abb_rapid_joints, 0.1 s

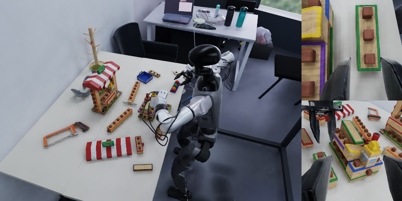R joints 54 -72 -18 -35 45 -35 29, 166 -135 166, 58 80 -15, 81 -55 20, 46. L joints -77 67 -69 -27 -54 38 -39, 210 23 83, -9 -62 -78, -99 9 4, 26. Camera 13 864 972, 23 -68 -70, -95 -31 0
T_ROB_R: MoveAbsJ [53.9,-71.6,-17.9,-35.0,44.5,-35.4,28.7], vmax, fine, tool0;
T_ROB_R: g_MoveTo 46.2;
T_ROB_L: MoveAbsJ [-77.1,67.4,-69.2,-26.8,-53.9,38.4,-39.1], vmax, fine, tool0;
T_ROB_L: g_MoveTo 26.0;

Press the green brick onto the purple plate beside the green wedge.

T_ROB_L: MoveAbsJ [-67.3,66.3,-66.3,-29.6,-51.8,32.8,-32.3], vmax, fine, tool0;
T_ROB_L: g_MoveTo 25.1;
